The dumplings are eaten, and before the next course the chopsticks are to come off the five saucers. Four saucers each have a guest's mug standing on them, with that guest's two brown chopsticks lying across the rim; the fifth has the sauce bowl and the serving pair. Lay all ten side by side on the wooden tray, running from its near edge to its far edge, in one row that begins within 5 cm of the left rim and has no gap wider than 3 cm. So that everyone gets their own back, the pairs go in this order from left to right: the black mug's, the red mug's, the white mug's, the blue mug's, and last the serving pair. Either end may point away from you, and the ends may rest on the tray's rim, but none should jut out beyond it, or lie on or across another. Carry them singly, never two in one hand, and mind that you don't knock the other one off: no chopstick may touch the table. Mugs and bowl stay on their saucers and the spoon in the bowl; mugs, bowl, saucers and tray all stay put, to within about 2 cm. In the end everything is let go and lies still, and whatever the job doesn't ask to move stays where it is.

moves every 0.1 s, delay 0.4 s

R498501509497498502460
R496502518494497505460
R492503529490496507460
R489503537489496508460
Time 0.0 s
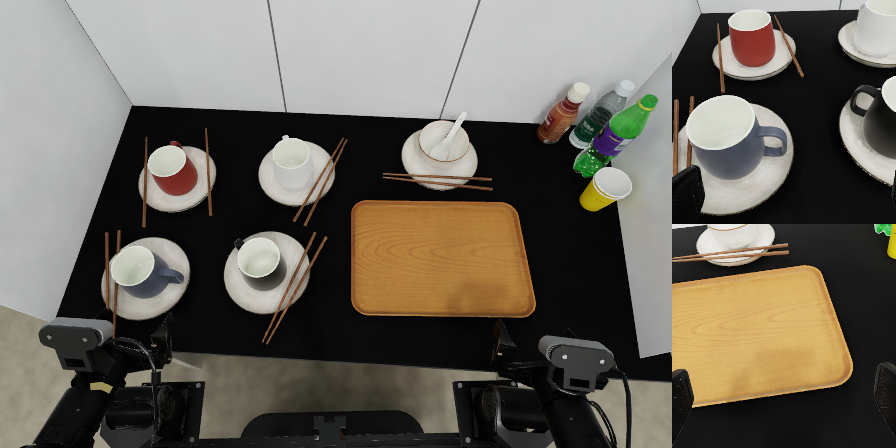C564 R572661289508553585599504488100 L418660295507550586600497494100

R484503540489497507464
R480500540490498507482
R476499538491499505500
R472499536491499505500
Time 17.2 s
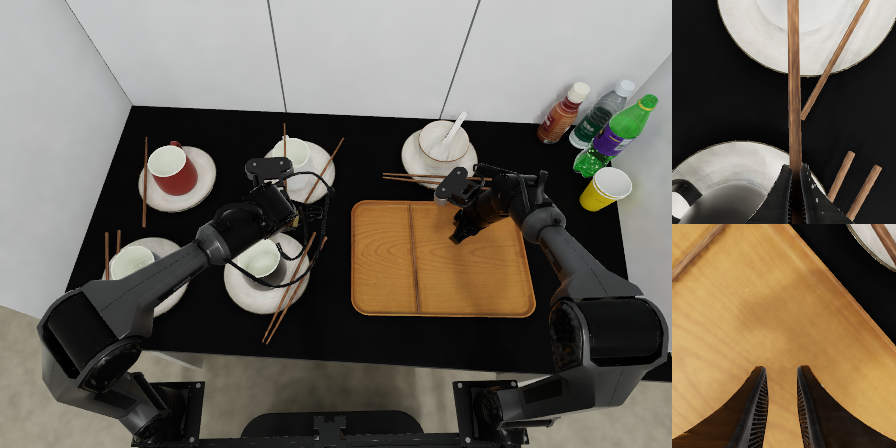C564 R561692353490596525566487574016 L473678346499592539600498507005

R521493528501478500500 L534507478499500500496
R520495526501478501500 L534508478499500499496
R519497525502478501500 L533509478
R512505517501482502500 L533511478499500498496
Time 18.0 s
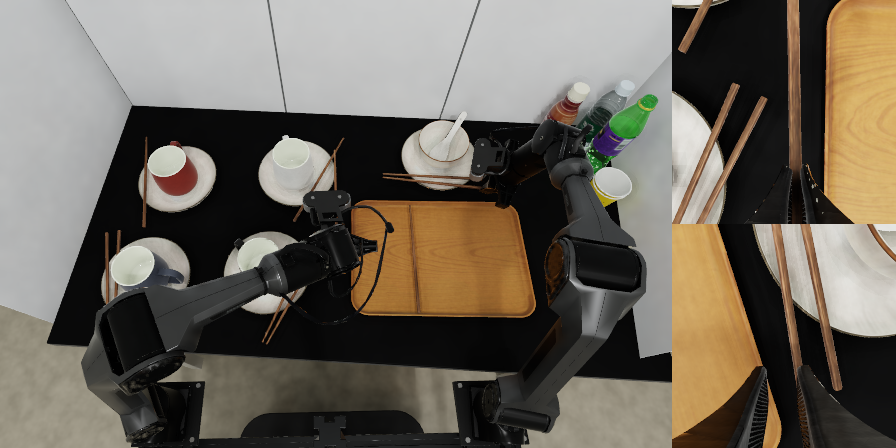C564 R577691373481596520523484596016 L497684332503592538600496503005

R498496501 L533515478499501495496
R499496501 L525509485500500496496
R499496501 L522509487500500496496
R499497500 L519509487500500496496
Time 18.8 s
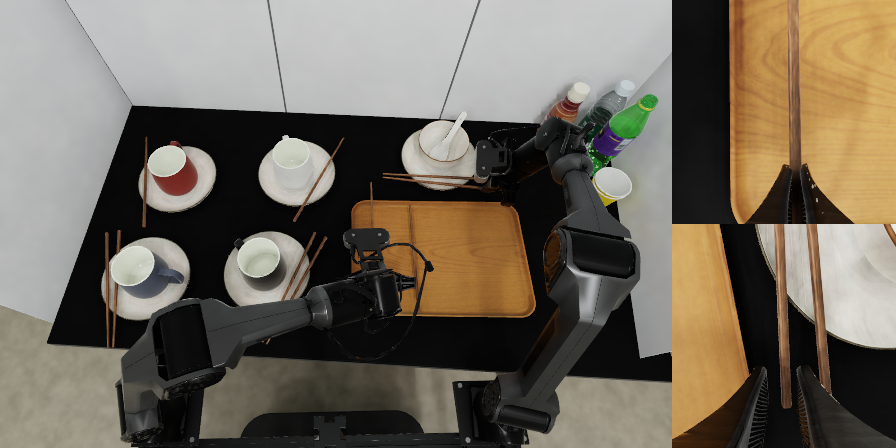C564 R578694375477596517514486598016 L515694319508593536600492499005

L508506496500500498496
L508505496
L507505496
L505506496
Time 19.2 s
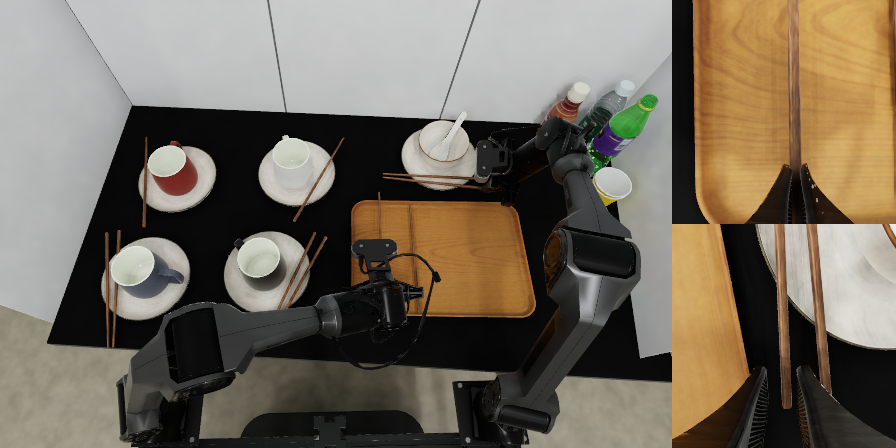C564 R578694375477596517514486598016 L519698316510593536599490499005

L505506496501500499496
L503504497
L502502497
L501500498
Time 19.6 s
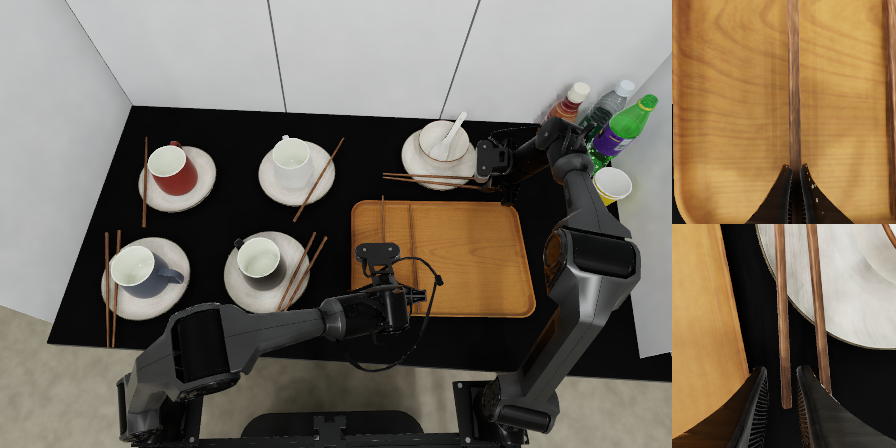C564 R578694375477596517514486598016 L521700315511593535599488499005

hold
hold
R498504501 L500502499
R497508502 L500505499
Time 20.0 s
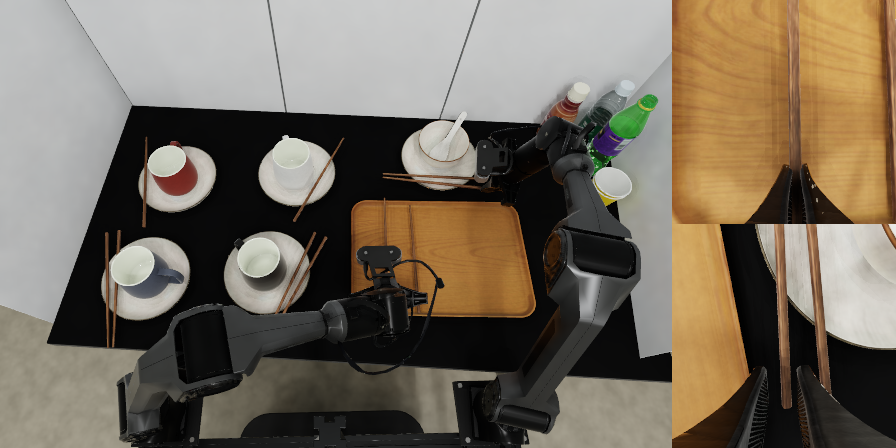C564 R578694375477596517514486598016 L522701314512593536599487498005

R496511503 L500506499
R495513503 L500506499
R495515503 L500505499
R495517503 L500505500
R494518503 L501505500500499500496
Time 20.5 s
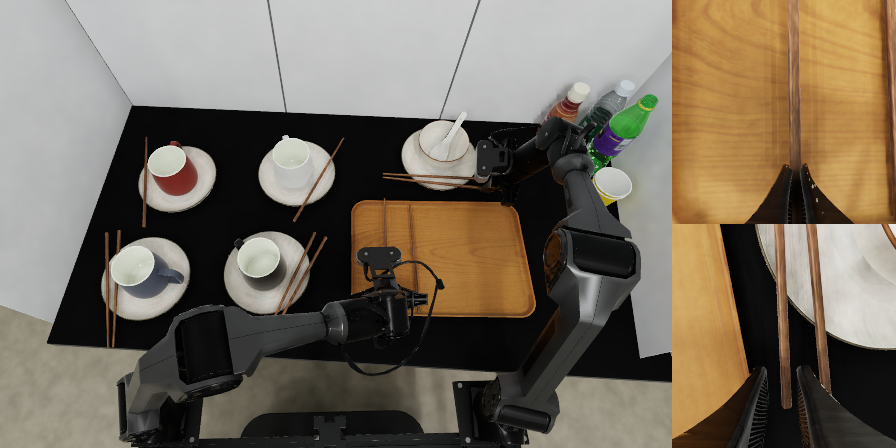C564 R578694375477596517514486598016 L522702314512592536599487498005

R494517502 L500504500
R495514501 L500502500
R495512501
R496510501
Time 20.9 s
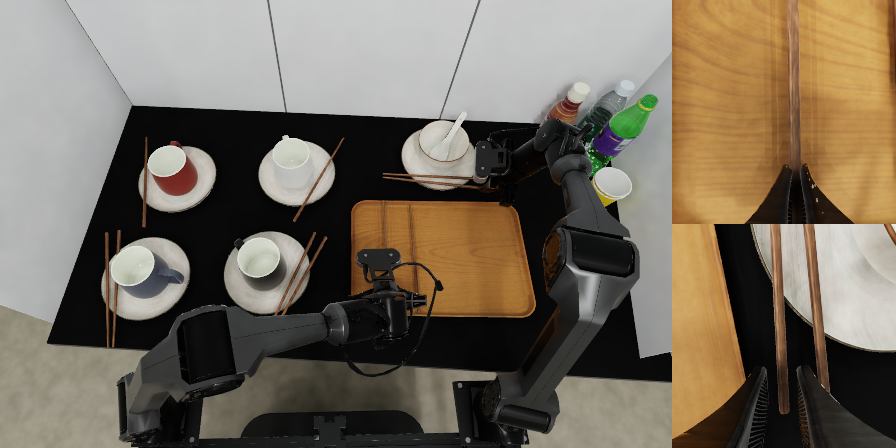C564 R577696375477596518515485598016 L522704314512592536599488498005

R496510501
R496510501
R496510501
R496508500
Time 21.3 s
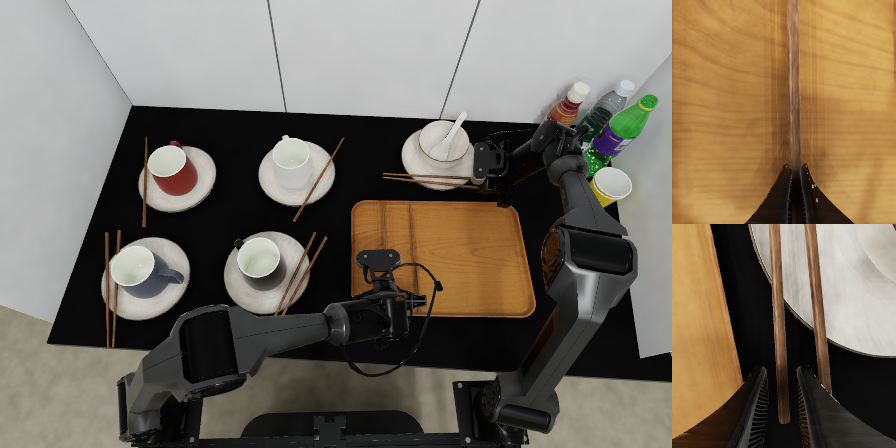C564 R577697376477596518515485598016 L522705314512593536599488499005

R498505500
R499502500
hold
hold
hold
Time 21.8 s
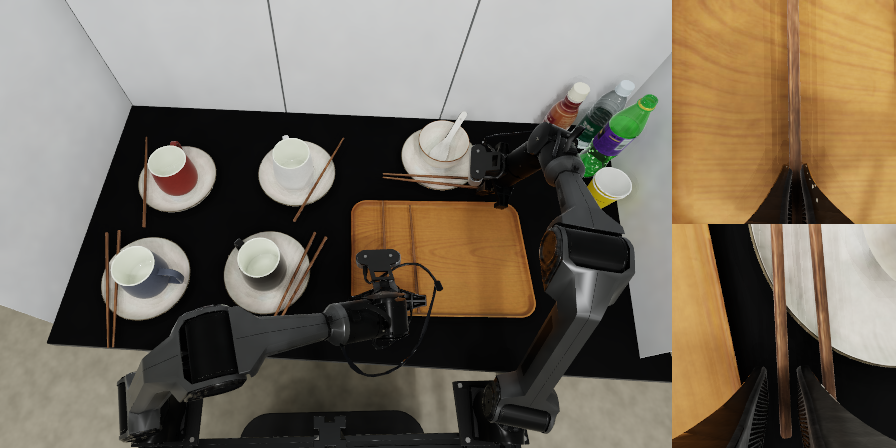C564 R576699376477596517514486598016 L522705314512592536599488499005

R500500500500500500484 L500500500500500500514
R500500500500500500484 L500500500500500500512
L500500500500500500508
hold
hold
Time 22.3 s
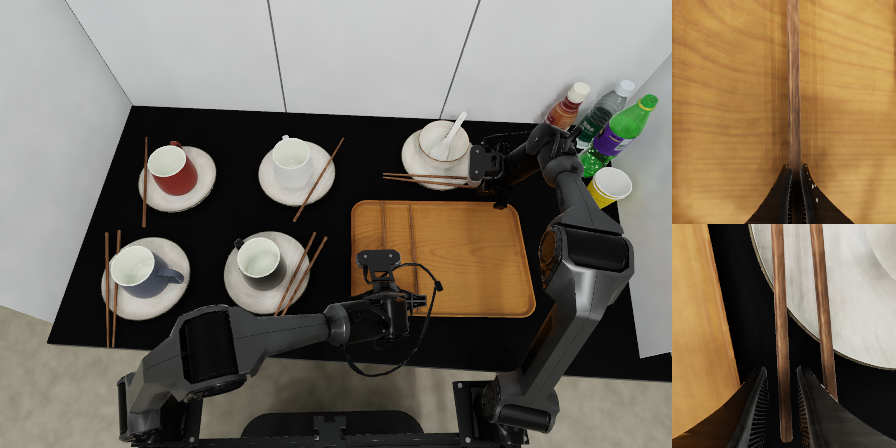C564 R576700376477596517514486598011 L522705314512592536599488499007

hold
R499491499 L498492501
R499483498499501500496 L495484503
R495479491498508500496 L487480511499503501500
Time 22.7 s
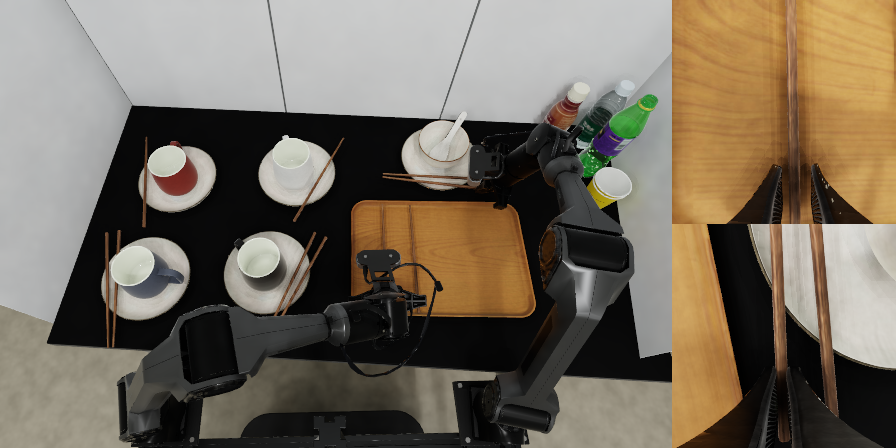C564 R576700376477596517514486598005 L522705314512592536599488499016

R491476485498514500496 L480476519499505502500
R488481476498519500496 L472480526499507503500
R487488472498522500496 L467487529499507504500
R488494470498524499496 L466491527499508504500
R489496470499525499496 L467492526499509503500
R490497469500525499496 L470491526499509502500
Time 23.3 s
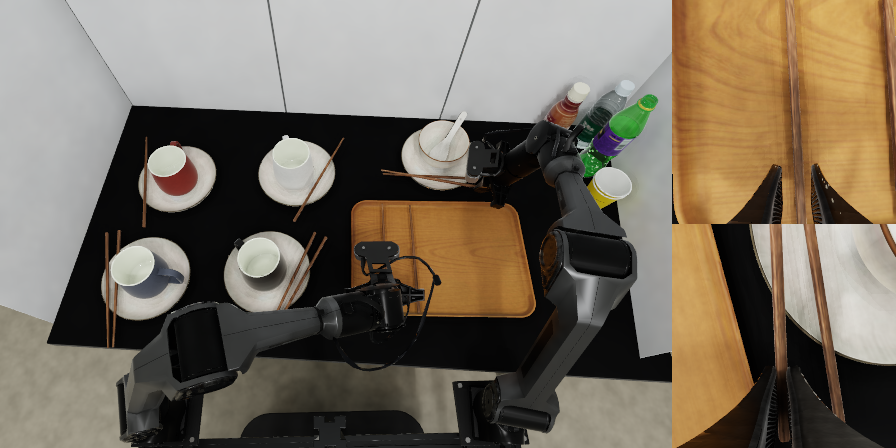C564 R573695373477596517523488597005 L519700317513592536599488495016

R490497469501525500496 L471490526499509501500
R490496468501526500496 L472489526500509501500
R490495468501526501496 L472489525500509501500
R490495467501525501496 L473489525500508501500
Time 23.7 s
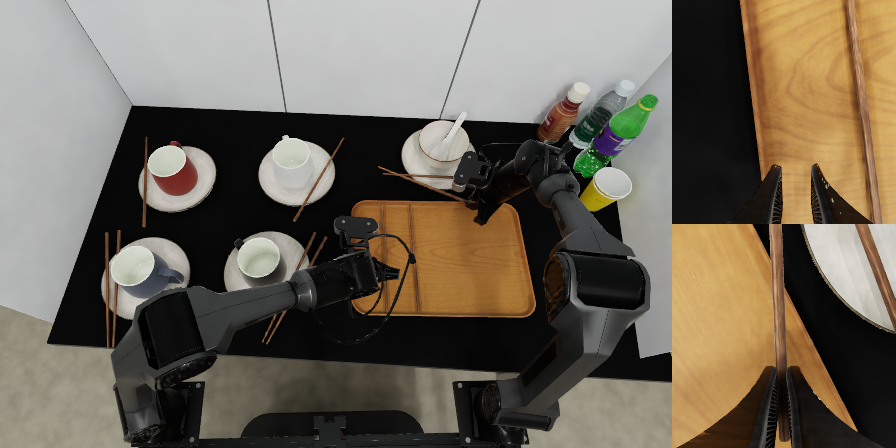C564 R567695362481597518547493588005 L507698327510594534599494487016

R490495467501525501496 L473490525500508501500
R490496466502525500496 L473491524500508501500
R490496465503526500496 L473491523500509501500
R491498464503525500496 L473491522501509500500
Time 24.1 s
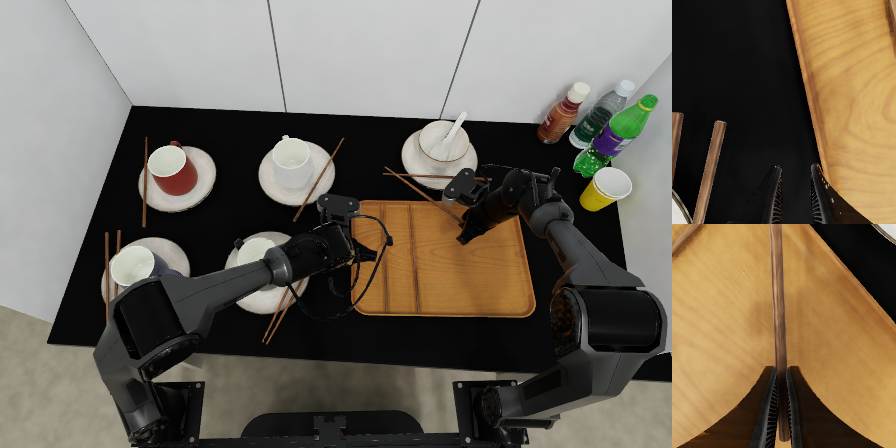C564 R563695349486597520570495571005 L498695336511594532598496478016

R492499464503525501496 L472491522501508500500
R492500464503525502496 L472492522501508500500
R492500466503524502496 L474492520501507500500
R496499479503518501496 L482493513501506499500
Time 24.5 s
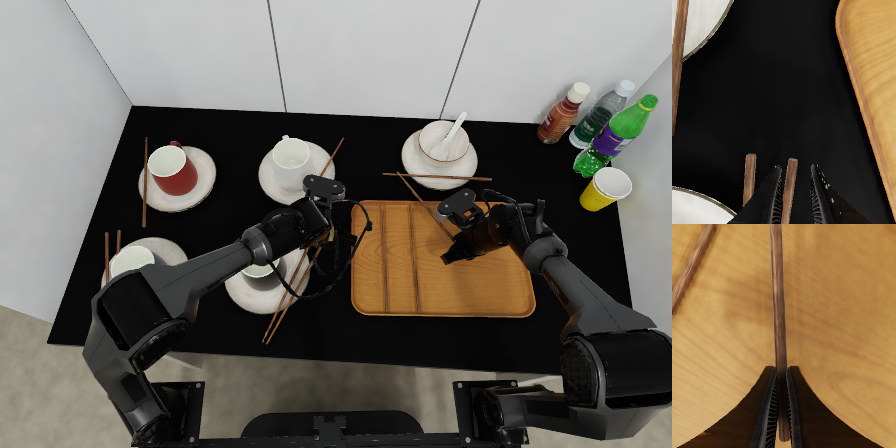C564 R558695336492597522587496549005 L489694344511595531595499469016

R497500483503516502496 L486495511501505499500
R498501485502514502496 L489497510501504499500
R497502484502513502496 L489498510501504499500
R498501488502511501496 L490498508501503499500
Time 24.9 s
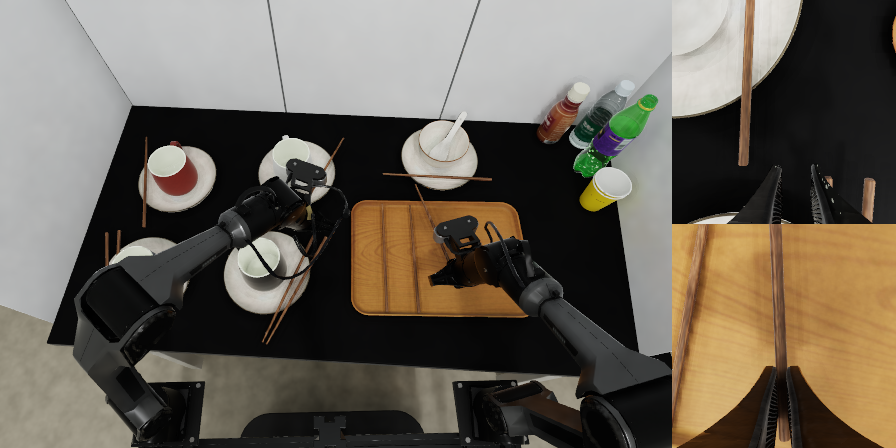C564 R554696323497597524597497524005 L479693352511595530593501462016

R500502493503508501496 L493500507
R501503497503506500496 L496502505
R501504498503504500496 L499502504
R500504499502503500496 L500504503
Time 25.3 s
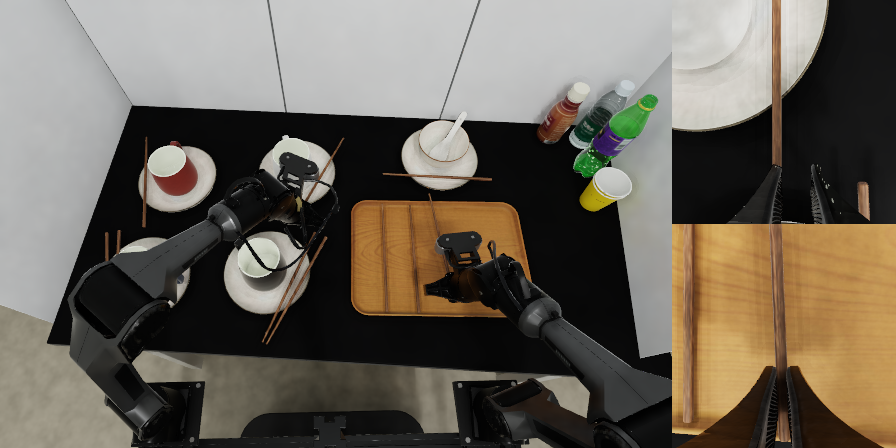C564 R553698316499597524600499509005 L476693355512595530591502458016

R500504500502503501496 L499505503
R500504500502503500496 L499505503
R501504500502502500496 L499505503
R501502501 L499503502
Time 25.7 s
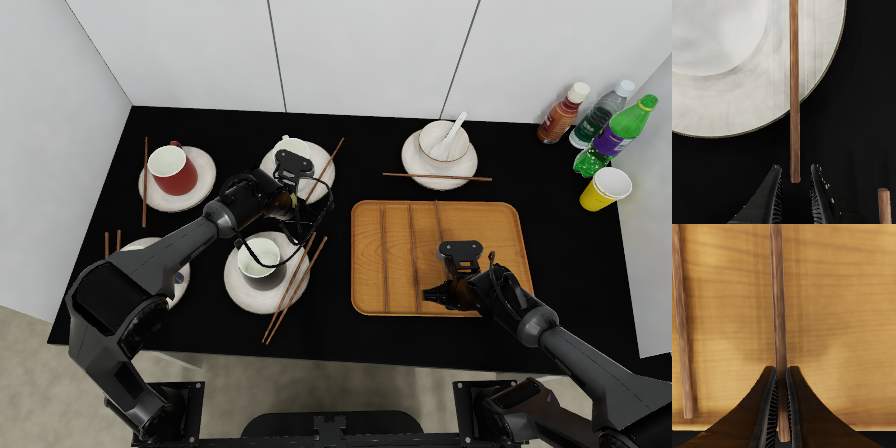C564 R552700314500597524600499502005 L474693357512594531590502457016

R501500502 L499502501
R501499503
R502499503
R502499503
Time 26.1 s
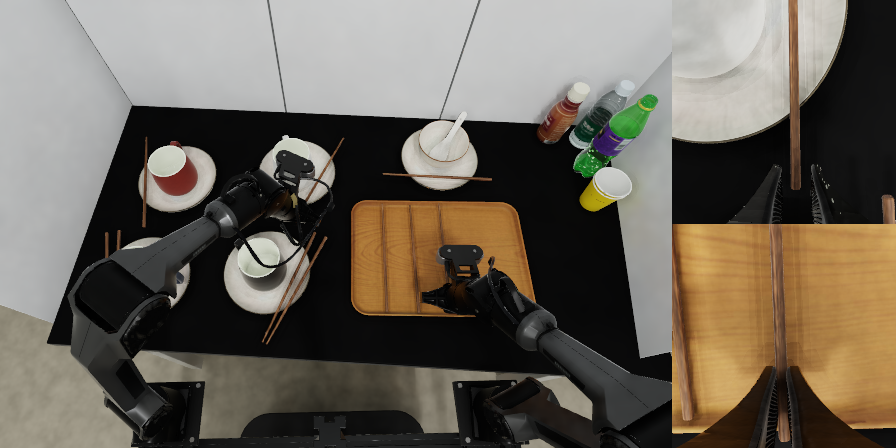C564 R552701313500597525600500498005 L474694357513594531590502457016

R501499502
hold
hold
hold
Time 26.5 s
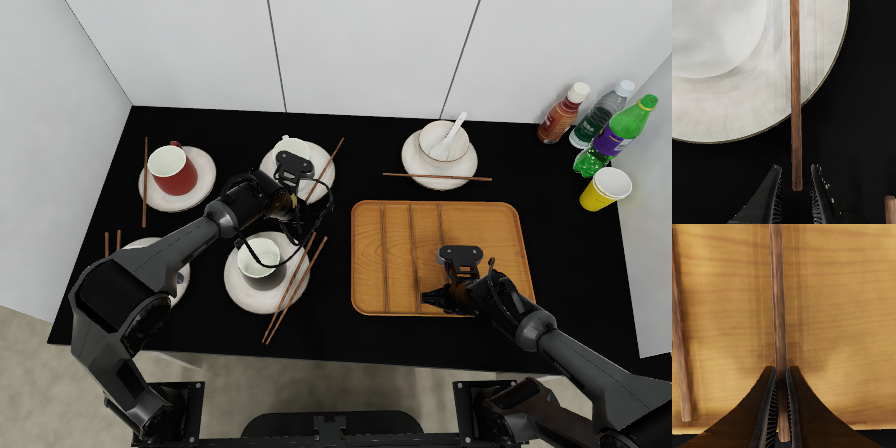C564 R552701313500597525600500498005 L474695357513594531590502457016

hold
hold
R500502500 L501504502
R500504500 L502508504
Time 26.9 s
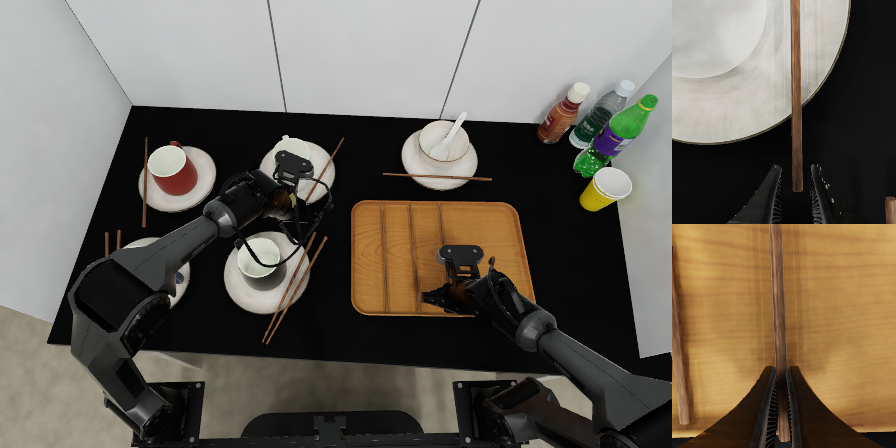C564 R552701313501597526600500498005 L474695357514594530590501457016

R500504500 L502510505
R501505500 L502510504
R501506500 L502509504
R501506500 L502508504501501500500
R501505500 L501508504
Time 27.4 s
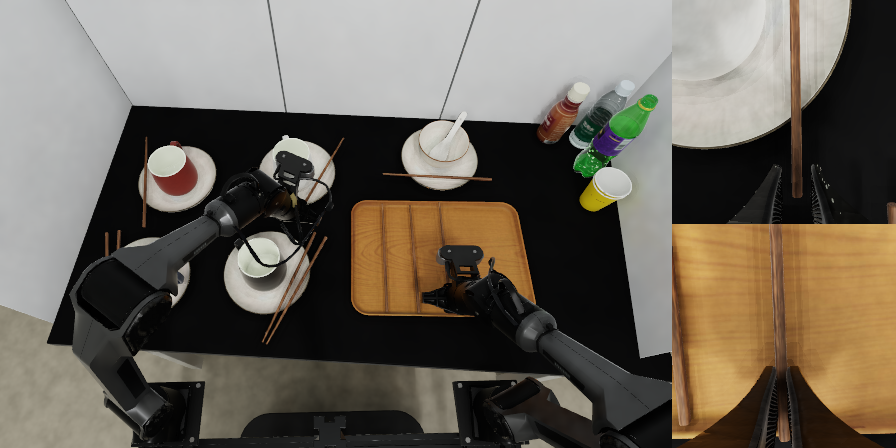C564 R552702313500596527600500499005 L474696358514594530590501457016

R501505500 L501507503
R501504499 L500505502
R501503499 L500502501
R501502500
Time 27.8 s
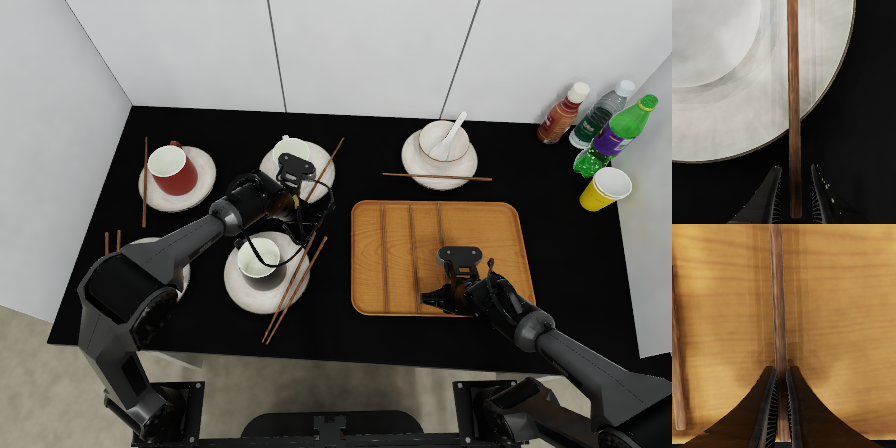C564 R552703313500596527600500499005 L475699359514594530590500456016

hold
hold
hold
hold
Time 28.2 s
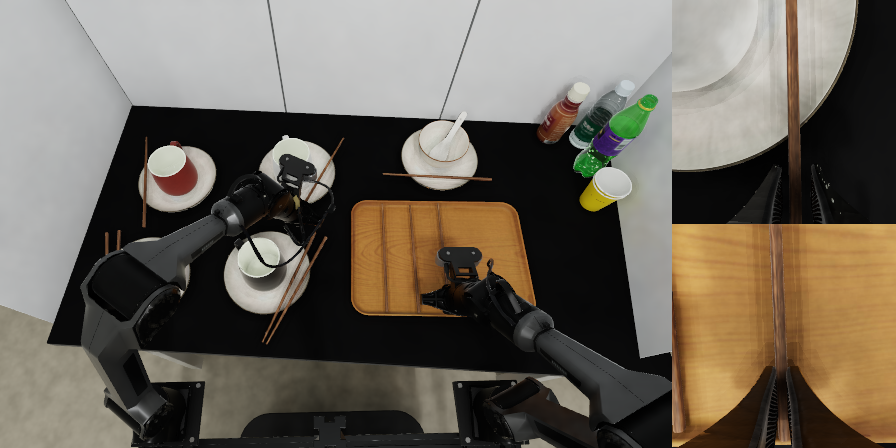C564 R552703313500596527600500499005 L475701359515594530590500456016

hold
hold
hold
R500500500500501500514 L499500501500500500484
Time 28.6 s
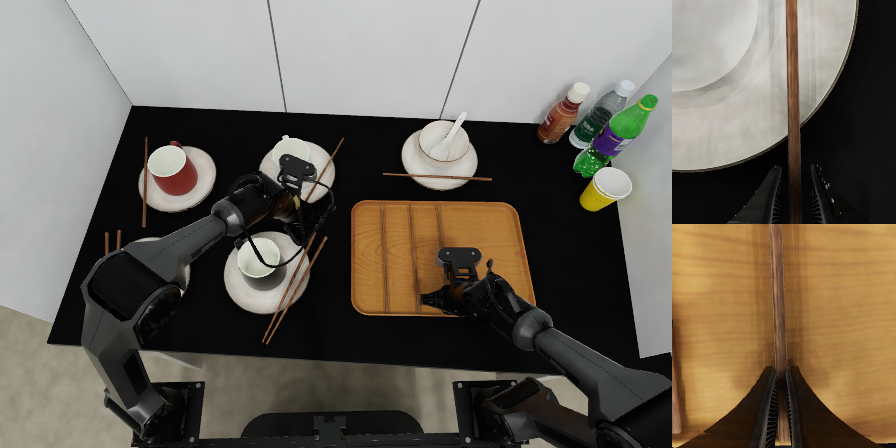C564 R552704313500596526600500499005 L475701359515594530590500456016

R500500500500501500512 L499500501500500500484
R500499500500500500507
hold
hold
hold
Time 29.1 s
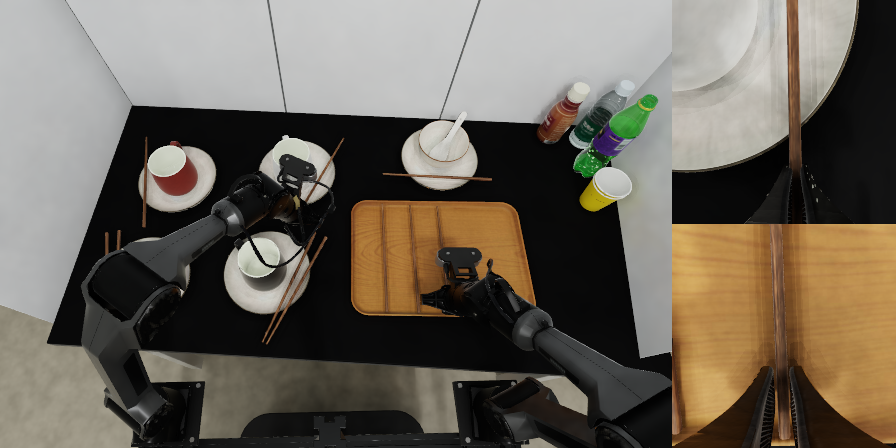C564 R552704313501597526600500499012 L475701359514594530590500456005

R500491502500502500500 L501492500
R501483504500503500500 L502485499
R504480514501510501500 L508480494500498499496
R508480521502517502500 L513478489499497499496
R510484527502522503500 L522479482499495497496
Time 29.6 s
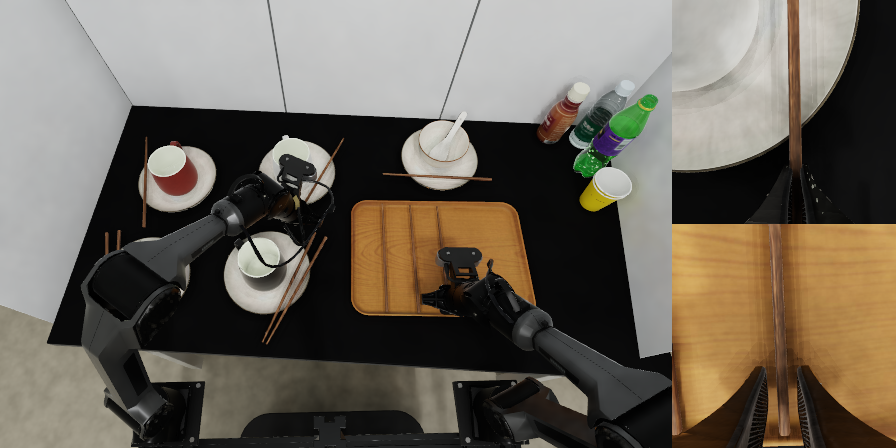C564 R552704313501596526600500498016 L475701359514594530590500456005

R512489530502524503500 L528482477499494497496
R514494531502525502500 L531487475499493496496
R516496531502525502500 L531489474499493496496
R517496532502525502500 L531491474499492496496
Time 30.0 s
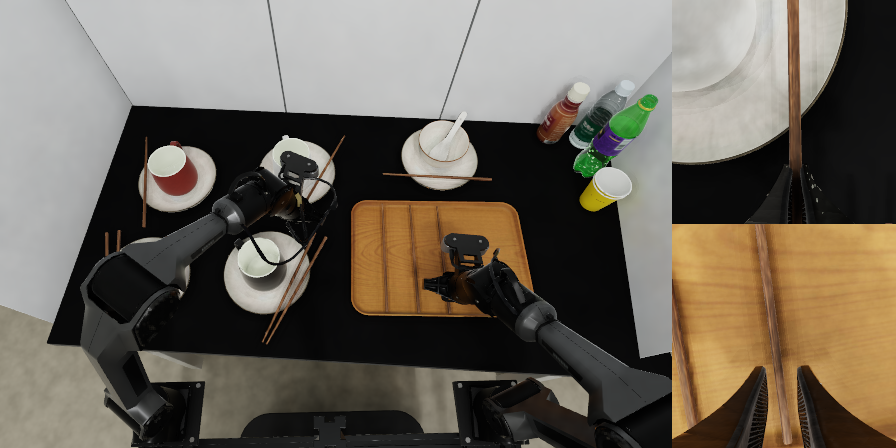C564 R554698319502596529599501487016 L477697358514595530591500458005

R517495533502525503500 L531491473499492496496
R516494533502525503500 L532492473500492496496
R516494532502525503500 L532494474499492496496
R516493532502525503500 L532496474499492497496
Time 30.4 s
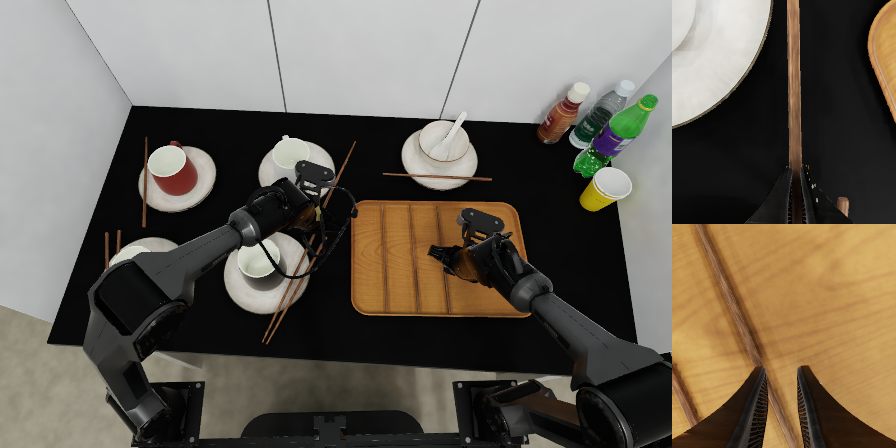C564 R558696330507595530592506460016 L487695350514595529593497463005

R517493531501525502500 L532499474499492497496
R517493531501525503500 L532502473499492497496
R517494531502525503500 L532502473498492497496
R517495530502525503500 L532503473498492497496
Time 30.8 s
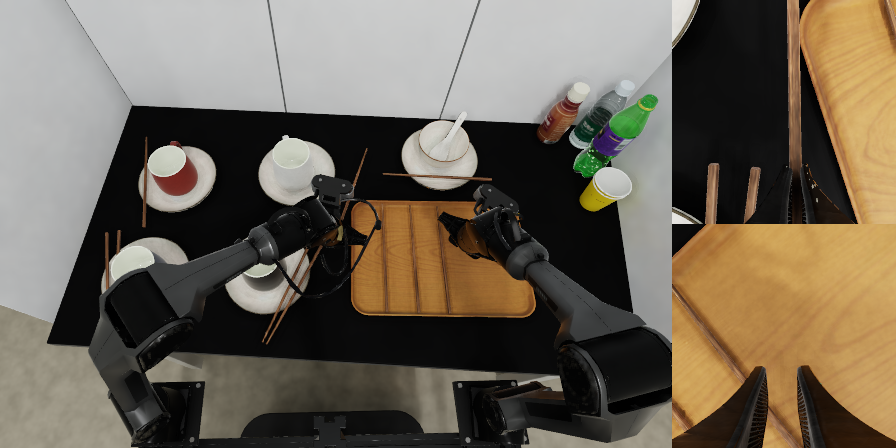C564 R562694342512594532577512437016 L497693342516594530595493471005

R517495530502525503500 L531503472499492497496
R517495530502524503500 L531503471499492497496
R517495530502524503500 L530503471499492497496
R517495529502525503500 L530502471499491496496
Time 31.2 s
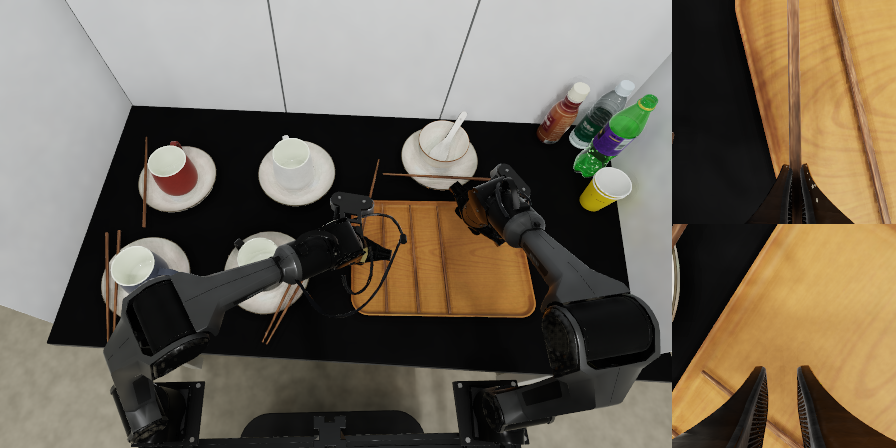C564 R567692354517594531556517419016 L508694334517594530597489478005

R517494527502524503500 L529502472499491496496
R512496517501517502500 L520500480500494498496
R511497513501515501500 L517501483500495498496
R510498512501513501500 L514501485500495499496
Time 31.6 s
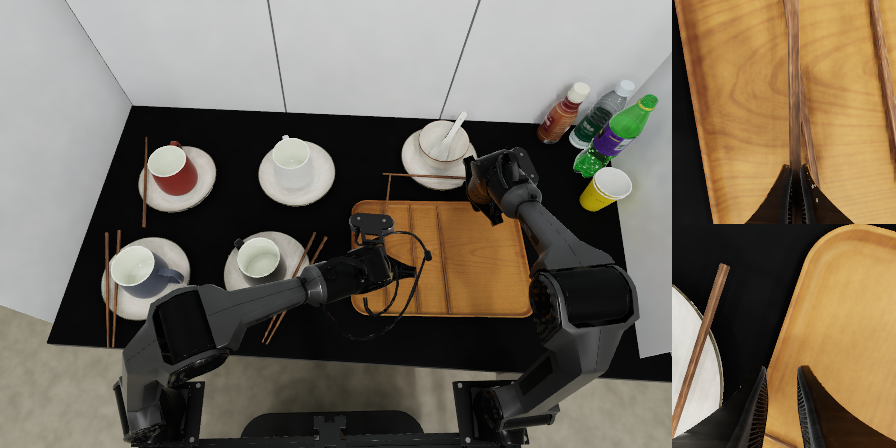C564 R572691366521593530531522408016 L519696324518593531598486486005

R510498512501513501500 L514502485500495499496
R510498510501511501500 L512501485500496499496
R507498505500508500500 L508500489500497499496
R506501503499506500500 L505502492
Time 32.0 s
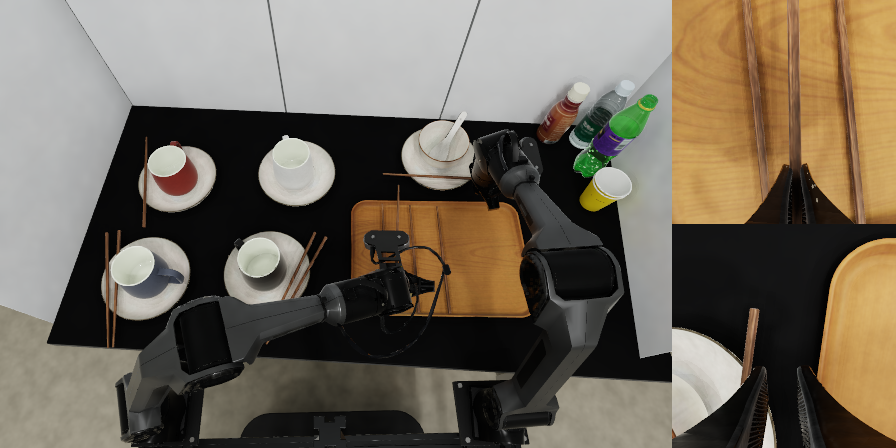C564 R576690374524593528511526404016 L526697318519593532598482492005

R505503502499505500500 L503504494
R505504502499504500500 L503505494500498500496
R505504502499504500500 L504505494
R504504503500504500500 L505505494
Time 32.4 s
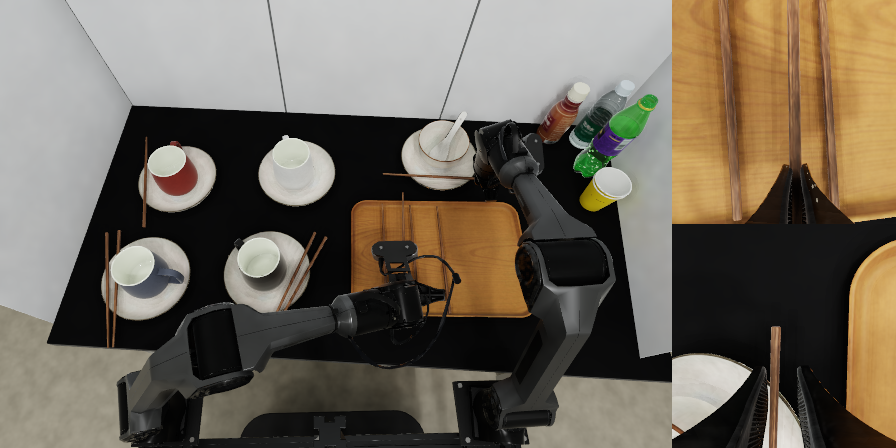C564 R578690378526593527500528404016 L530698314519593532598481496005

R504504504500505500500 L506505494501499498496
R504502503500504499500 L506502495
R503500501 L504500496
R503498499 L501500496
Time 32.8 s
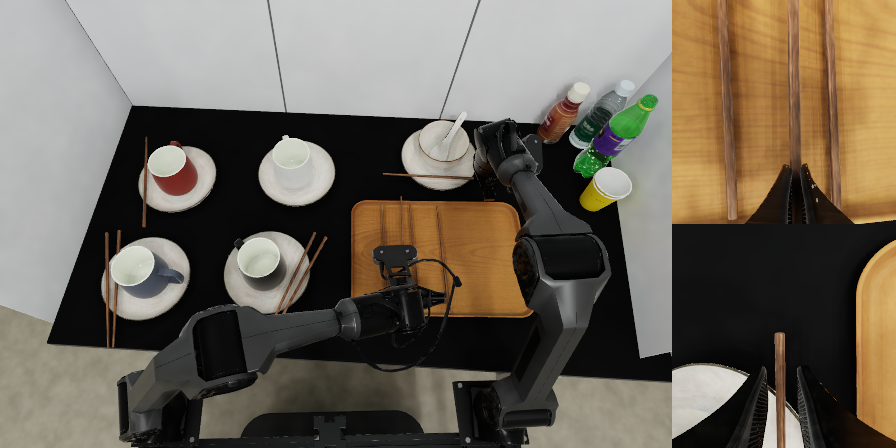C564 R579692379526593526496528404016 L531701313518593532598482498005

R502497498 L500500497
R502498498 L500500497
R502498498 L500500497
R501498498 L500500497
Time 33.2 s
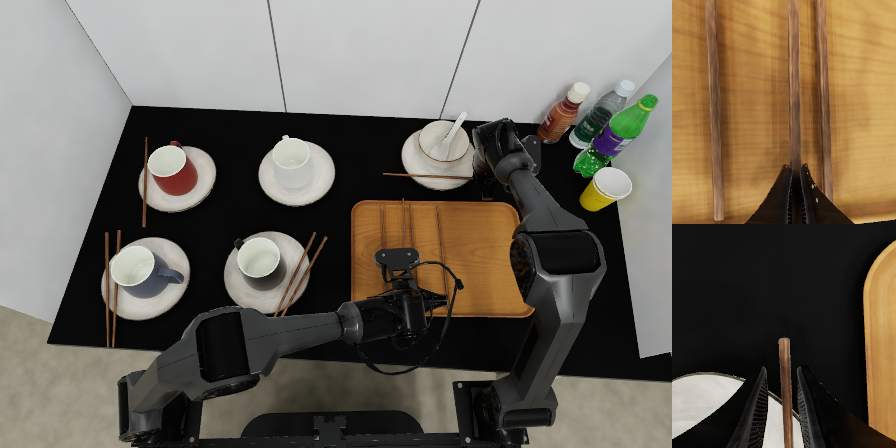C564 R579694380527593526493529404016 L532701312520592533598480498005

R501498499 L500500498
R501498499
hold
hold
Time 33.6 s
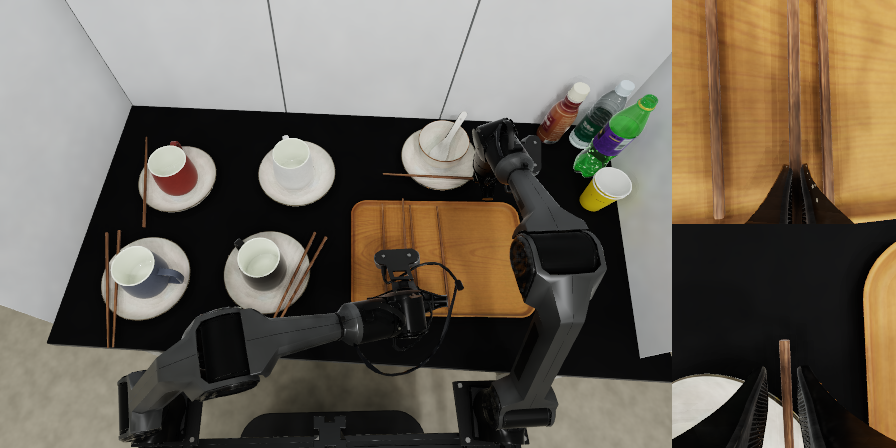C564 R580694380528593526493529404016 L532702312519592533598480498005

hold
R500505501 L500501500
R500509503 L500503500
R500511504 L501504500
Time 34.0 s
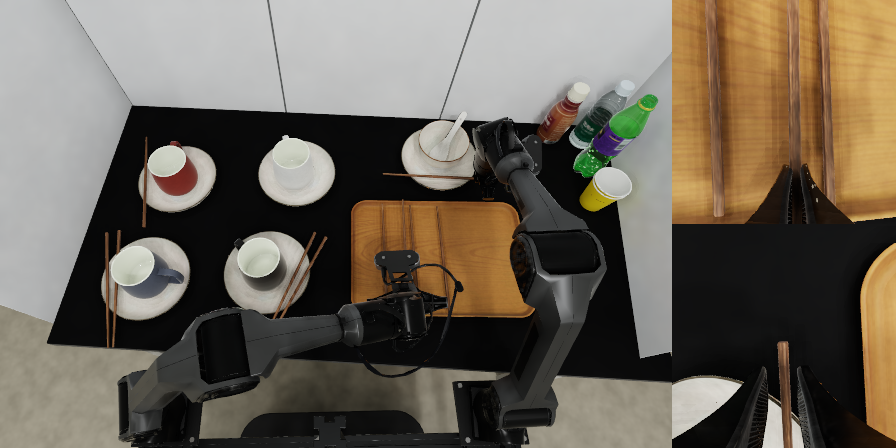C564 R580693380528593525492528404016 L532702312519592533598480498005

R500513503 L501504500
R500513504 L500504500
R500513505 L500506500
R500514505500499501500 L500506500
R500513504 L500506500
R499510503 L499505500
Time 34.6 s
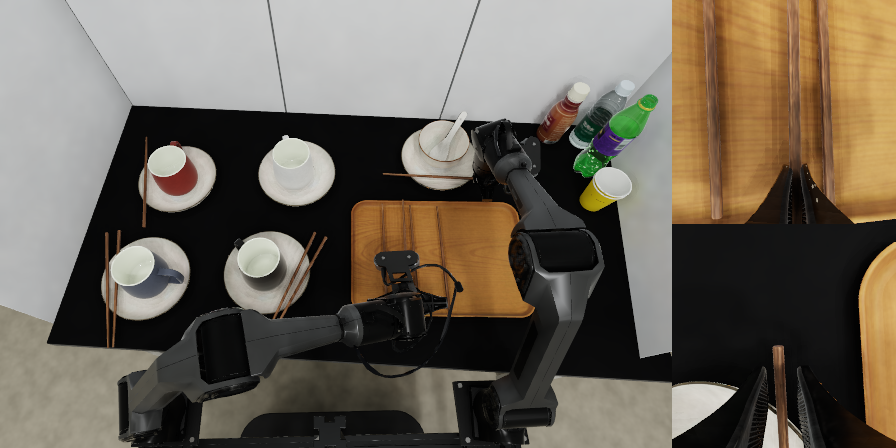C564 R580696380529593524492527404016 L532702312520592533598479498005

R498506503 L499505500
R498505503 L499504500
R498504503 L500504500
R498504503 L500503500
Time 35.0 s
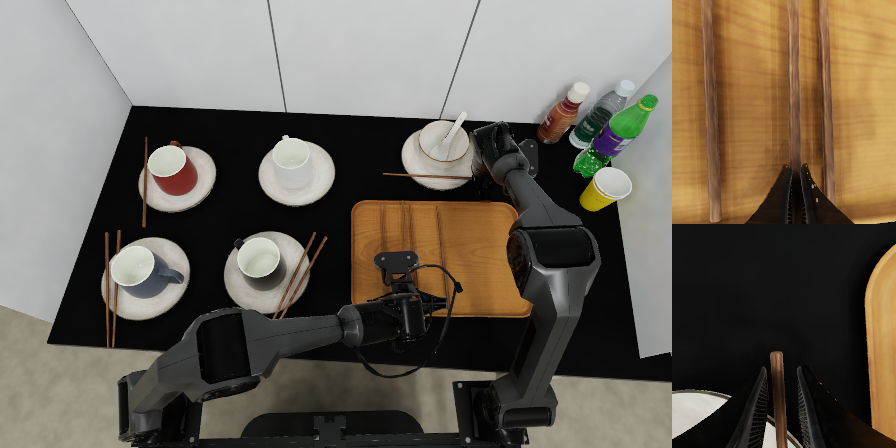C564 R580698381529593523492526404016 L532703312520592533598479498005

R499504502
R499503501
hold
hold
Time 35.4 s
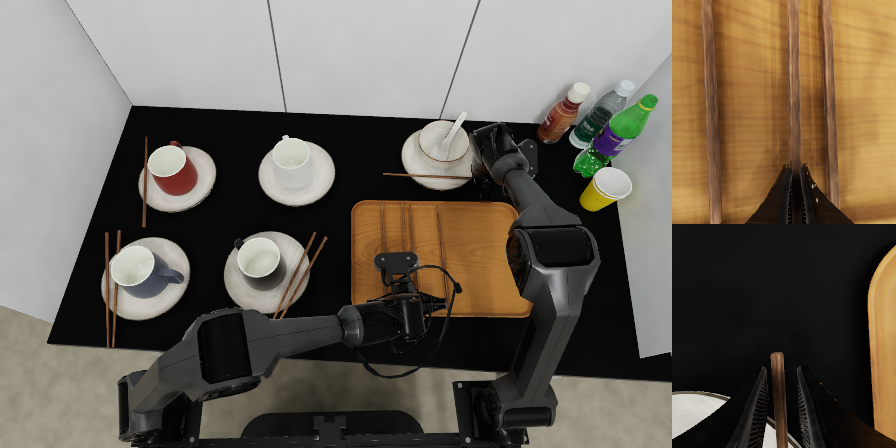C564 R580699381528593523492527404016 L532704312520592533598480498005

hold
hold
hold
hold
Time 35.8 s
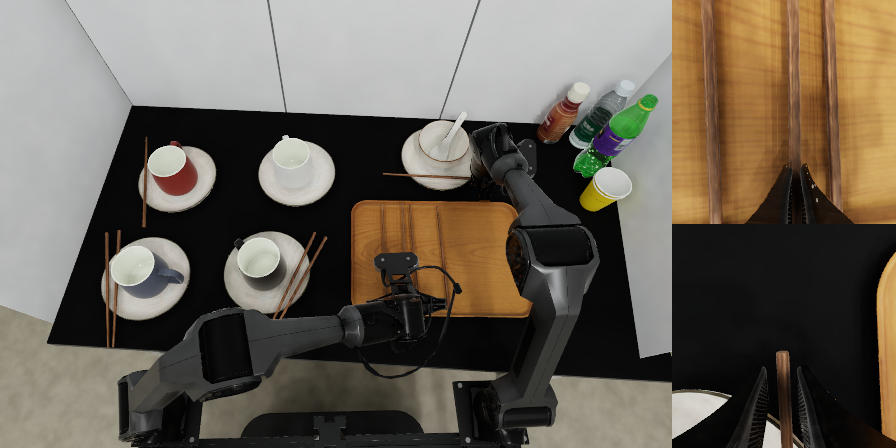C564 R580700382528593524493527404016 L532704312520592533598480498005

hold
R500500500500500500484 L500500500500499500514
R500500500500500500484 L500500500500499500512
R500500500500500500495 L500499500500499500508
R500500500501500500495
R500500500500500500495
hold
R500491500500499500495 L495493502
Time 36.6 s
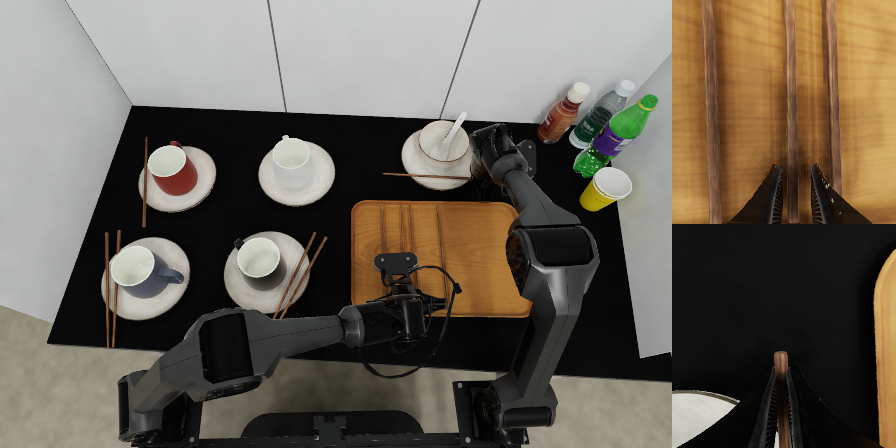C564 R580700381528593524493527404005 L532704312519592533598480499016

R500483500 L492485504
R497479498498492499495 L484480513499500502500
R495476497498486498495 L476476522498499502500
R493479495497481497495 L470478528497499503500
